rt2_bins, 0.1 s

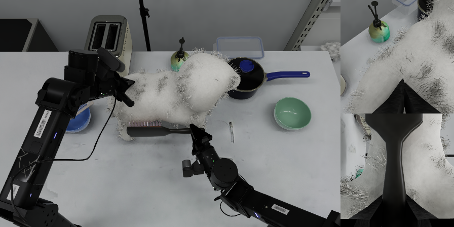R 323 -63 178, 91 42 -3, 3 2 100, 23. L 423 121 282, 52 -52 -67, -72 -70 -1, 0. Camera 19 -19 895, 45 3 -89, 1 -100 -3

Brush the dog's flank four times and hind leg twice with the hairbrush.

0 126 142 127 127 128 125 255 128 128 128 128 129 128 255
